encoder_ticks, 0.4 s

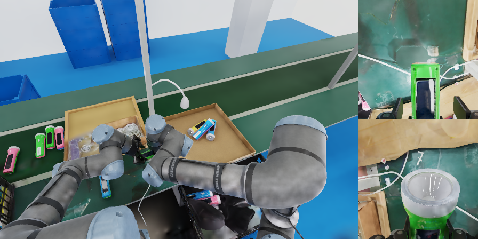R joints -31 -105 -106 -48 80 133, 462 111 149, 25 8 -96, -94 -23 -26, 42. L joints -75 -80 -134 -43 64 -87, 452 166 155, 30 -37 -88, 95 20 24, 66. Camera -98 24 962, 70 -4 -72, -4 -100 1
1692,859,843,1506,2961,3566,42,1190,1133,519,1564,2780,1053,66

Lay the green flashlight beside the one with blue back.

1692,859,843,1506,2961,3566,1,1169,1082,507,1637,2786,1030,26
